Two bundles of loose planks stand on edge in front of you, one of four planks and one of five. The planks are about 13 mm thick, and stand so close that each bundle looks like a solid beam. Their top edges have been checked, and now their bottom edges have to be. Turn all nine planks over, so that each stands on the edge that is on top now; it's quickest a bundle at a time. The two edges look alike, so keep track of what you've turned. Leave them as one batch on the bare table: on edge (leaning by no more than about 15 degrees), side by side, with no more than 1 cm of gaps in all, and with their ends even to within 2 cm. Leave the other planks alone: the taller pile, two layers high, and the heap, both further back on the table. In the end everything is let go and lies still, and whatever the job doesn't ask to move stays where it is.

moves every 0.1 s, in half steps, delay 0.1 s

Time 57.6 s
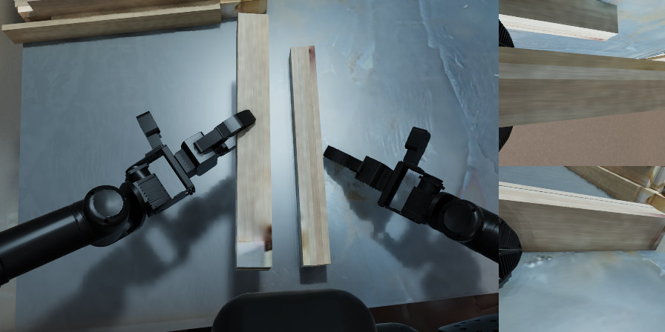C574 R547749329430547554557582503000e637672243 L505710332580512559515401501066e397665246

L502526501501498537490
L503528499498500538490
L504524500498500538490
L504524501500500539490
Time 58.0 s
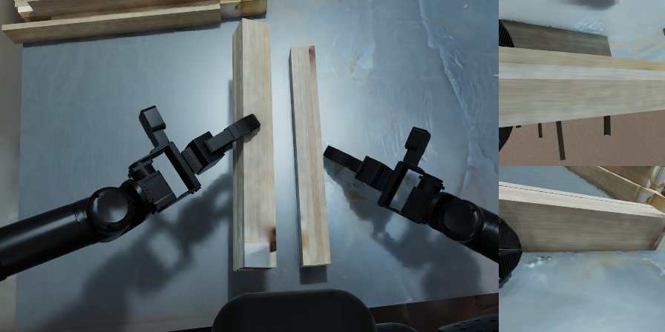C574 R547749329430547554557582503000e637672243 L505715332574532559538408502066e397662248

L502526501500500539490
L502526501500500539490
L501526503500498539490
L500526504500498539490
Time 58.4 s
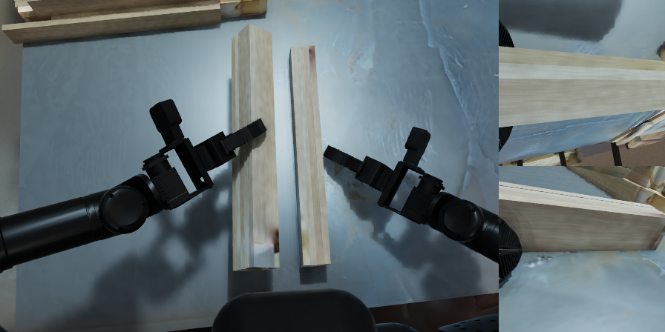C574 R547749329430547554557582503000e637672243 L506722332560555559566425503066e401659254

L500526504500500539490
L498526506500500539490
L494526509502498539490
L494528509502498539490
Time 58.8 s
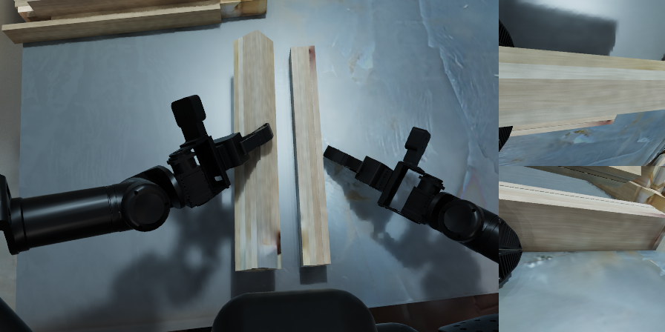C574 R547749328430547554557582502000e637672243 L506727332545568558582443503066e407656261

L495528507500498539490
L493528508499496540490
L492528510501498541490
L494528510501498541490
